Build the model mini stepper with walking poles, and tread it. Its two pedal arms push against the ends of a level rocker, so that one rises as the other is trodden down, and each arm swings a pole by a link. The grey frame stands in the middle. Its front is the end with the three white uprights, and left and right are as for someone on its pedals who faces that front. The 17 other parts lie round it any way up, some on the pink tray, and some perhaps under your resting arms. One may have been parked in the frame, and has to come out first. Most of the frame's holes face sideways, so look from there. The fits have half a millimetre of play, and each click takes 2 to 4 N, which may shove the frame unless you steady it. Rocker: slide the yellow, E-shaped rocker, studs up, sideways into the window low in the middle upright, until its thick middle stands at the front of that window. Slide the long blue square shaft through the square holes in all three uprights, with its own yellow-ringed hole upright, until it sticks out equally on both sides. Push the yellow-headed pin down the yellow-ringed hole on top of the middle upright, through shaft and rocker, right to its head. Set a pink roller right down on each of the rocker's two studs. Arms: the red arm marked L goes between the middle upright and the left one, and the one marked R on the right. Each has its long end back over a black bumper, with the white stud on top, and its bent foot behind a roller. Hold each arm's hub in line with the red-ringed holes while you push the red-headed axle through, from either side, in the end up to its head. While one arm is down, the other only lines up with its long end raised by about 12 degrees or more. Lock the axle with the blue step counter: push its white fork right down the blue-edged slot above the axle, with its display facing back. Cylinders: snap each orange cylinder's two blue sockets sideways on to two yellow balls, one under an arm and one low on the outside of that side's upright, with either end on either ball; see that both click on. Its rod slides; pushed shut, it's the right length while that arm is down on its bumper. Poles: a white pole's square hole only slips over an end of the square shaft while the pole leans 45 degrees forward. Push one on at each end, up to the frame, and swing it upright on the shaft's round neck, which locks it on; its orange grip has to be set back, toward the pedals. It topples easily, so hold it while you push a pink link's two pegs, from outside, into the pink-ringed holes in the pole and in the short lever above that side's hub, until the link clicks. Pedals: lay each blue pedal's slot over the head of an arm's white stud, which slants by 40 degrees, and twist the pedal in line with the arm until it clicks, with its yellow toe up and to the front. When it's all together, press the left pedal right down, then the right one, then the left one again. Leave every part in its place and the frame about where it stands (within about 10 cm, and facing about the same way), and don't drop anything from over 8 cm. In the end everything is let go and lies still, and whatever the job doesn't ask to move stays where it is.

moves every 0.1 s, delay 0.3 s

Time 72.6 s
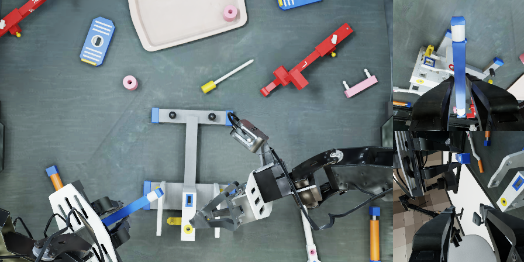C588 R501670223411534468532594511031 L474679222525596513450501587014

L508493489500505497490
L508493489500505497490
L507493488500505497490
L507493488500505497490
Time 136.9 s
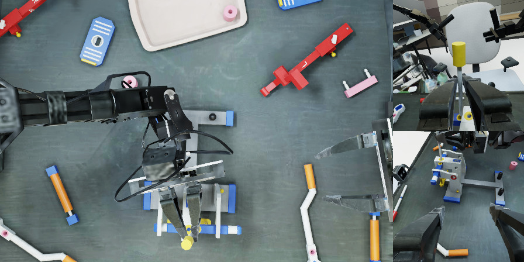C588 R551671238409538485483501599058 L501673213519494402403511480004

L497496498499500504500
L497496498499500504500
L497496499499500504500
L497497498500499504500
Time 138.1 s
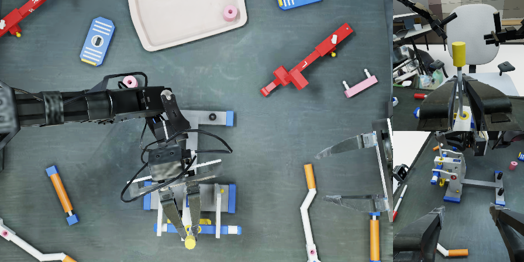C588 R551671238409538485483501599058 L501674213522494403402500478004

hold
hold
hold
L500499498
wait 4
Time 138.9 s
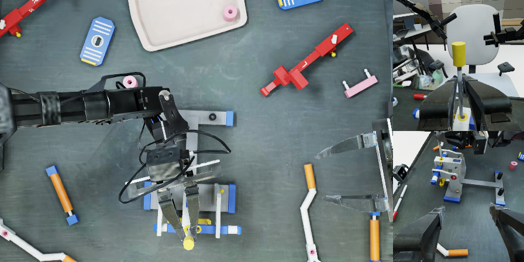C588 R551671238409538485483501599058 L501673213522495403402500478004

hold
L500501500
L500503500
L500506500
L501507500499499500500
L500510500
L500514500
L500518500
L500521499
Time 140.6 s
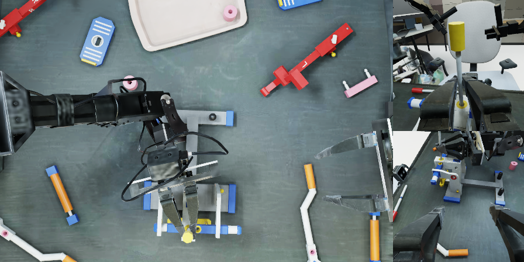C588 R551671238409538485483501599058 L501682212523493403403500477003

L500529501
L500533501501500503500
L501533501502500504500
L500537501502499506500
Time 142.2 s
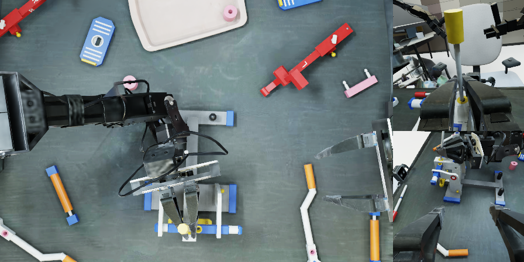C588 R551671238409538485483501599058 L501683212521488403403509478003

L499554501504499511500
L498554500504499511500
L499554501504499511500
L499554501504499511500
L499553501504499511500
L499553501504499511500
L499553501504499512500
L499553501504499512500
L499553501504499511500
L500500500500500500500
hold
L500500500
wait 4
L500497501
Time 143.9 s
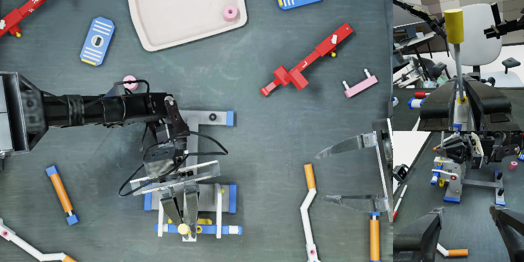C588 R551671238409538485483501599058 L501683212521488403403509478003

L500495501
L500495501502500501500
L500497500503500501500
L500499500504499501500
L500499499504500502500
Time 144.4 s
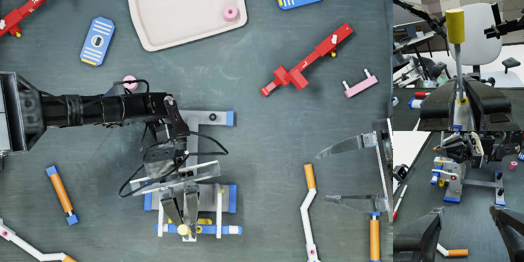C588 R551671238409538485483501599058 L501683212521489403403508478003

L500500499505500502500
L500500499505500502500
L500500498505500502500
L500500498505500502500
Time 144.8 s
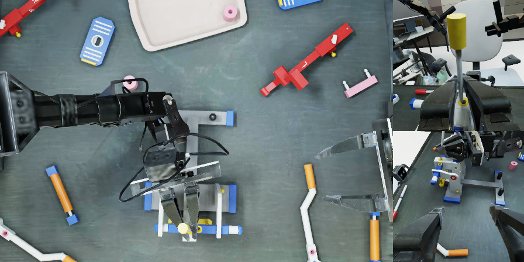C588 R551671238409538485483501599058 L501682212522494403403507478003

L499500497505500502500
L499500498505500502500
L499500497505500502500
L499500497505500502500
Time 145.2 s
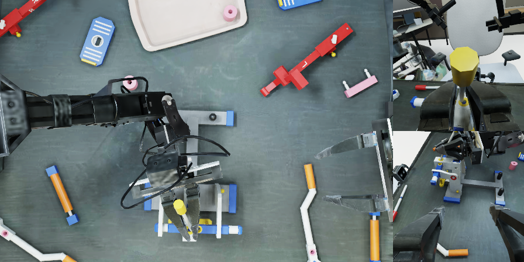C588 R551671238409538485483501599058 L502682212523500403403506477003

L500500498505500502500
L500501498505500502500
L500501498503500501500
hold
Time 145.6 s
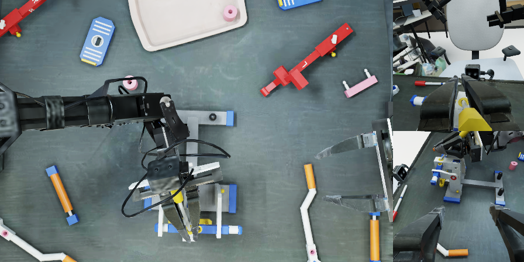C588 R551671238409538485483501599058 L502682211523507403403505477003

hold
hold
hold
L499500498501501501500
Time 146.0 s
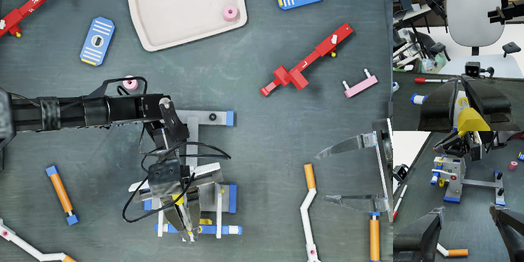C588 R551671238409538485483501599058 L502682211524510403403504477003

L500500499503500501500
L501499499504500500500
L501499499504500500500
L501499499504500500500
L501499499504500500500
L502499500504500500500
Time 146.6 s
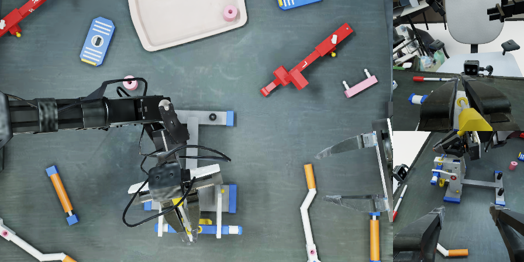C588 R551671238409538485483501599058 L501682211523514404403504477003

L502499500504499501500
L502498500504500500500
L503498500504500500500
L502499500504500500500
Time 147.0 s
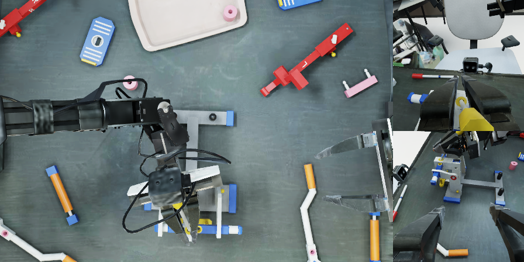C588 R551671238409538485483501599058 L501682210523518404403503477003

L503499499504500500500
L504498499504500499500
L503497499504499499500
L503497500504499499500
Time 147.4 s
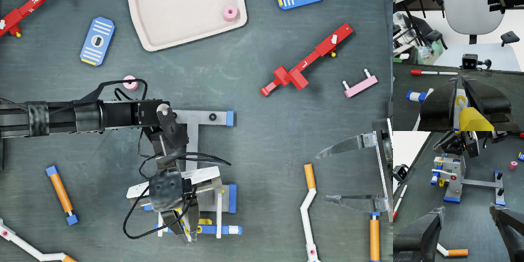C588 R551671238409538485483501599058 L501683210523523405403503477003

L503498500504500500500
L503499500504500500500
L503498500504500500500
L504497500504500499500
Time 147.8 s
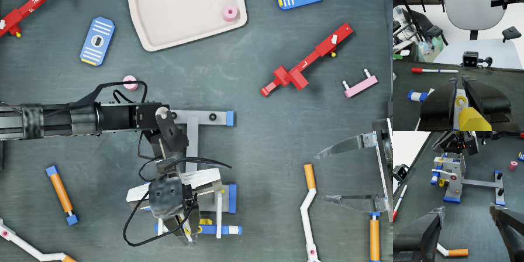C588 R551671238409538485483501599058 L501683210523528407403503477003

L504497499504500499500
L504497499504500499500
L504497500504499500500
L504497500504499500500
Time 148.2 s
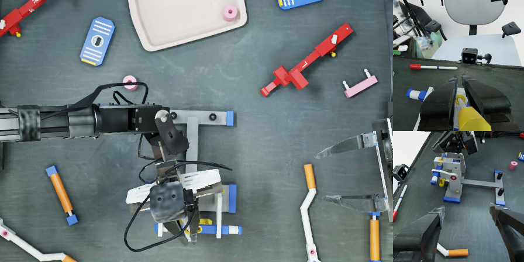C588 R551671238409538485483501599058 L501683210522532408403503477003

L505497501504499499500
L504497500504500499500
L504497499504500499500
L504497499504500499500
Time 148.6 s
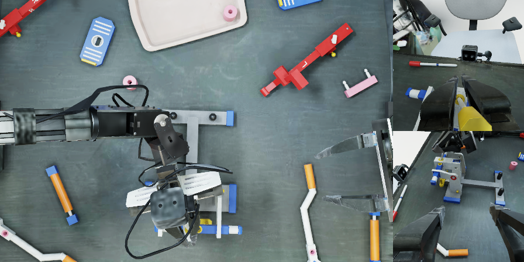C588 R551671238409538485483501599058 L501683209522537410403503477003

L504497499504500499500
L505497501504499499500
L504497500504499500500
L504497500504499500500
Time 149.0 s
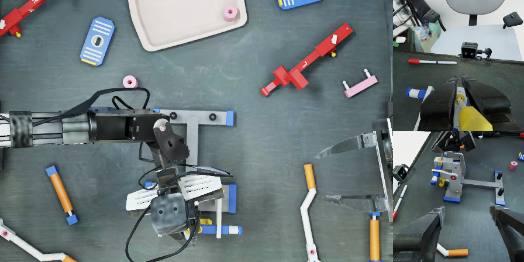C588 R551671238409538485483501599058 L501683209522541412403503477003

L505497500504500499500
L505496500504500499500
L505496500504500499500
L505496500504499499500
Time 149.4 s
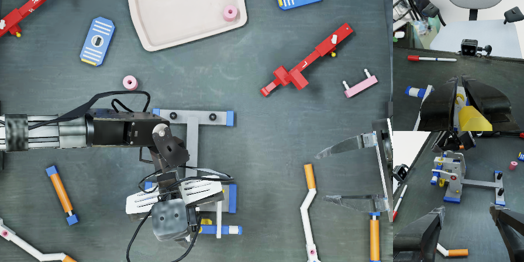C588 R551671238409538485483501599058 L501683209522546414403503477003

L504497500504500499500
L505497500504500499500
L505495500504500499500
L505497500504499499500
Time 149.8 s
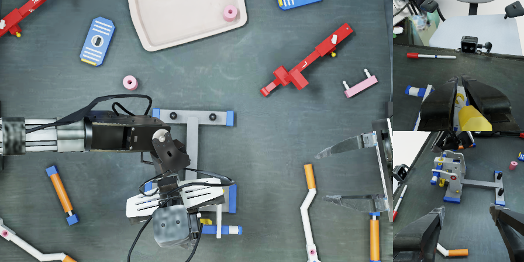C588 R551671238409538485483501599058 L501684209521550416403503477003

L505496499504499499500
L505497500504499499500
L504497500504500499500
L504497500504500499500
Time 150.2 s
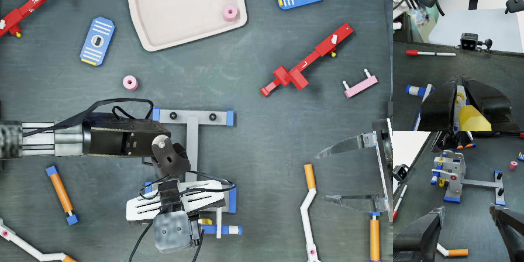C588 R551671238409538485483501599058 L501684208520554418403503477003

L505497500503500500500
L505496500504500499500
L505496500504499499500
L505497500504499499500
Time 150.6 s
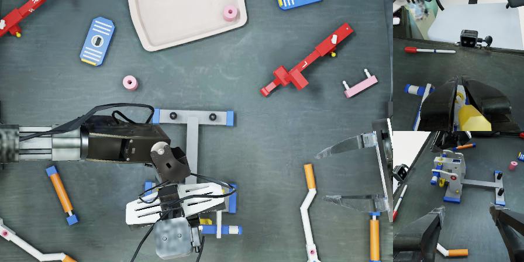C588 R551671238409538485483501599058 L501684208520558421403503477003

L506496500504499499500
L505496499504500499500
L505495500504500499500
L505496499504500499500
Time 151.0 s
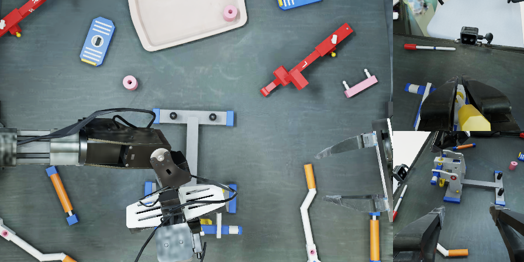C588 R551671238409538485483501599058 L501684208520562424403503477003

L505497500504499499500
L506496500504499499500
L506495500504500499500
L506495500504500499500
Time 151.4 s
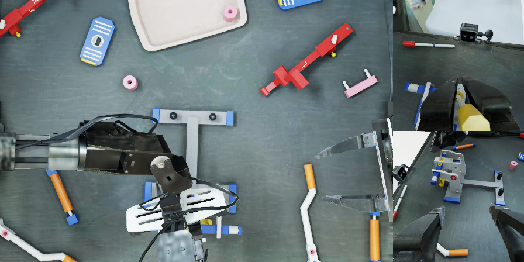C588 R551671238409538485483501599058 L501684208519566427403502477003

L506496500504499498500
L505497500504499499500
L505497500504500499500
L505496500504500499500
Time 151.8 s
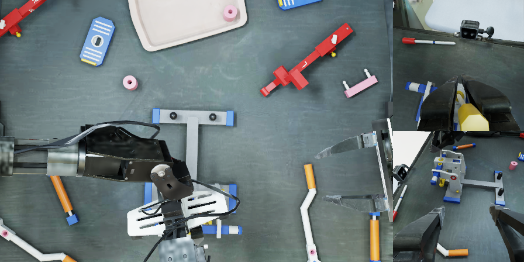C588 R551671238409538485483501599058 L501684208518570431403502477003

L505496500504500499500
L505496500
L505496500
L506495501
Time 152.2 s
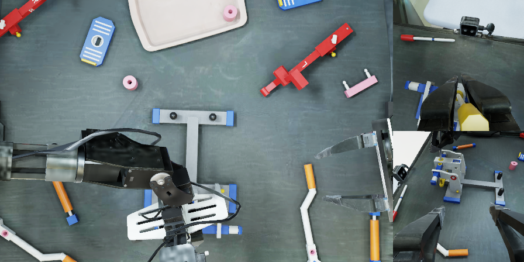C588 R551671238409538485483501599058 L501684208517573434403503477003

L505495501
L504498500
L503498500
L502500500
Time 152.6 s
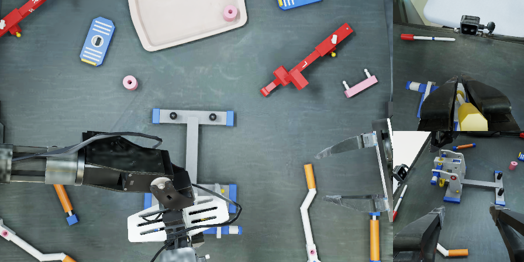C588 R551671238409538485483501599058 L501684207517574435403503478003

L501501501
hold
hold
hold
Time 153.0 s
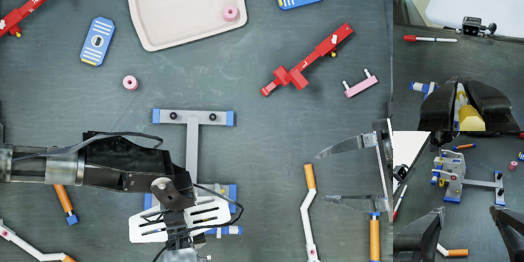C588 R551671238409538485483501599058 L502683207518574435403504477003

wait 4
L500501500501499500500
L500501500502500501500
L500501499503500501500
L499501497504500501500
L500500498504500501500
L501501499504500501500
L500500500504500501500
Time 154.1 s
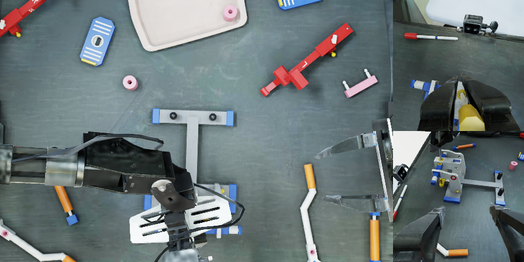C588 R551671238409538485483501599058 L502683208518576437403504476003

L500501499504500501500
L500502498504500501500
L500502499504500501500
L500502499504500501500
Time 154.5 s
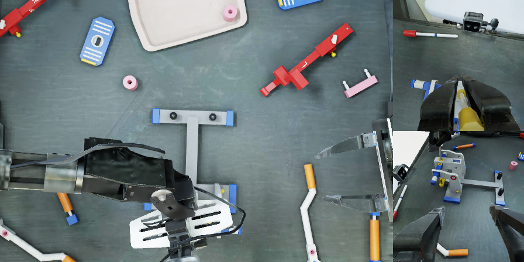C588 R551671238409538485483501599058 L502683207518579441403504476003

L500502500504500501500
L500502499504500501500
L500502499505500501500
L500501499504500501500
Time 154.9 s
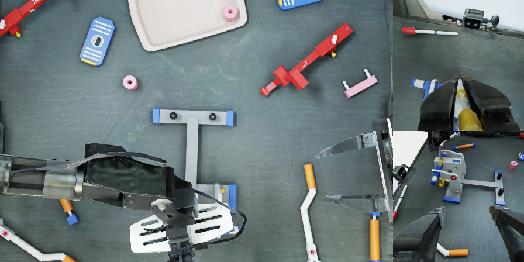C588 R551671238409538485483501599058 L502683207517581444403505476003

L500502499504500501500
L501502500504500501500
L500502499504500501500
L500501499504500501500
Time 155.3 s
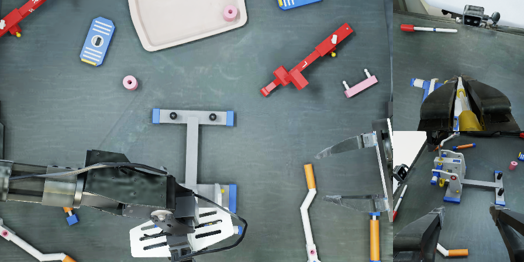C588 R551671238409538485483501599058 L502683207516584448403505477003

L500503498505500501500
L500502499505500502500
L501502500505500501500
L500502499504500501500
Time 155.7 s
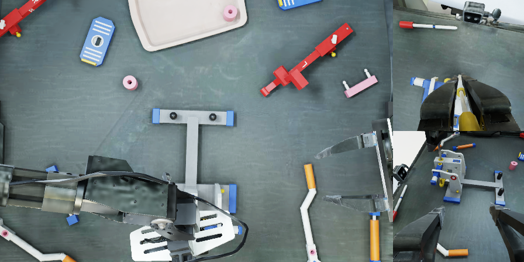C588 R551671238409538485483501599058 L502683207516587452403505477003

L501502499504500501500
L500502499504500501500
L500502499504500501500
L501501500504499501500
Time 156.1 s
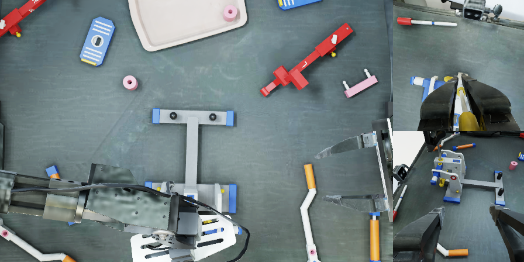C588 R551671238409538485483501599058 L502683207515589457403505477003

L501501500505499501500
L500502500505500501500
L501501500504500501500
L501501500504500501500
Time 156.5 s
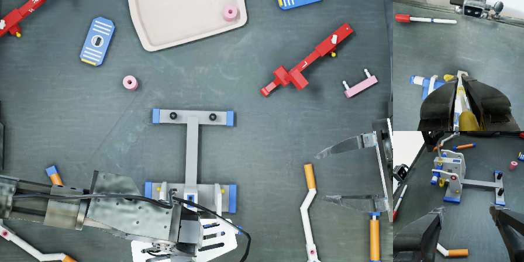C588 R551671238409538485483501599058 L502683206514591461403505476003

L500501500504500501500
L501502500505500501500
L500502499505500501500
L501501500504499501500
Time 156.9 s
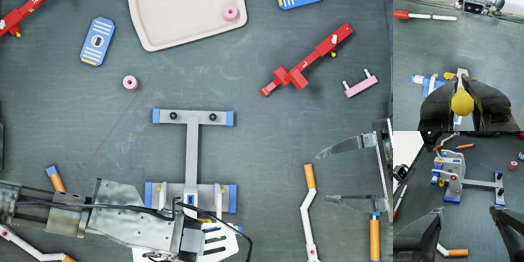C588 R551671238409538485483501599058 L502683206513593465403504477003

L501501500504499501500
L501501501503500500500
L501502501
L501501501
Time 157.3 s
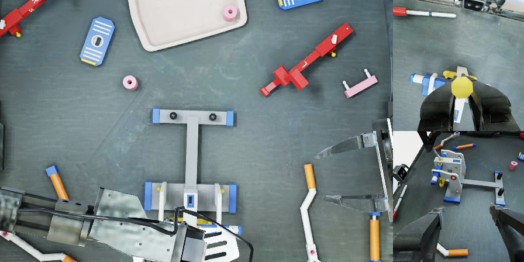C588 R551671238409538485483501599058 L502683206512594469403504477003

hold
hold
hold
L501501502
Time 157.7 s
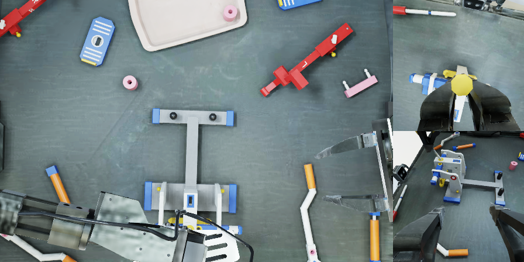C588 R551671238409538485483501599058 L502684206511595471403504477003

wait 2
L500501501499500500500
L501499501498501499500
L500499502497501500500
L499499503496501500500
L499499504496501500500
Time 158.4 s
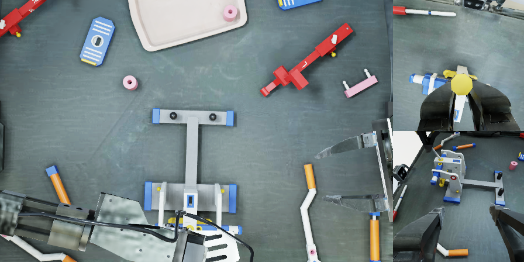C588 R551671238409538485483501599058 L502684205511595471403505477003

L499499505496501500500
L498499506496501500500
L499497506496501499500
L499496506496500499500
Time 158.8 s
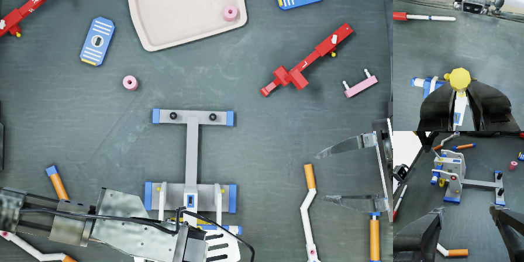C588 R551671238409538485483501599058 L503683205511594467402504479003

L498497508497500499500
L499495507496501499500
L498495507496501499500
L498495507496501499500
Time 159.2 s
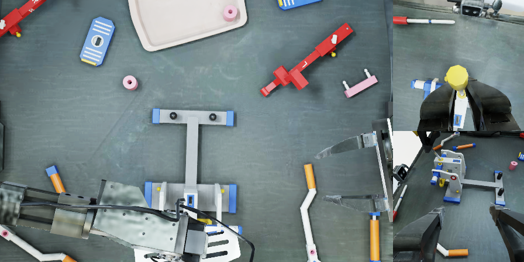C588 R551671238409538485483501599058 L503684205511592463402504481003

L498495507496501499500
L499495508496500499500
L499495508496500499500
L498495508496500500500
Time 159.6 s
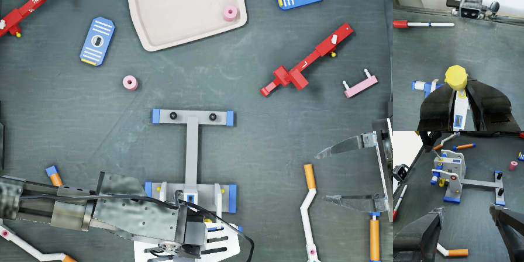C588 R551671238409538485483501599058 L503683205511590458402504483003

L499495507496501499500
L499496508497501499500
L498495508496500499500
L499494508496500499500
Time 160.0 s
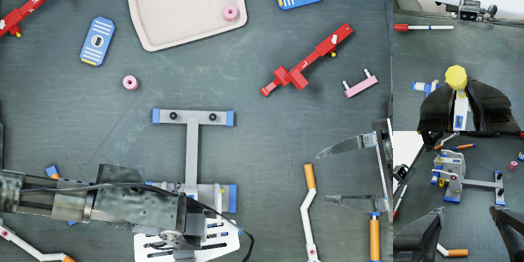C588 R551671238409538485483501599058 L503683206511589455401504484003

L499494508496500499500
L499494508496501499500
L498494508496501499500
L498494508496501499500
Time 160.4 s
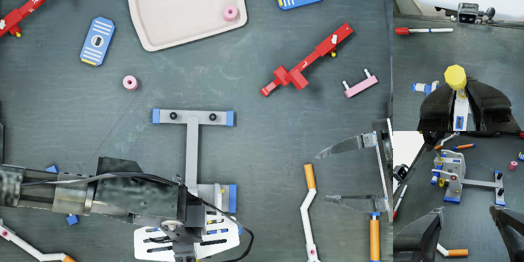C588 R551671238409538485483501599058 L503682206511586451401504486003

L499494508496500499500
L500494509496500499500
L499494509496501499500
L499495509496501499500
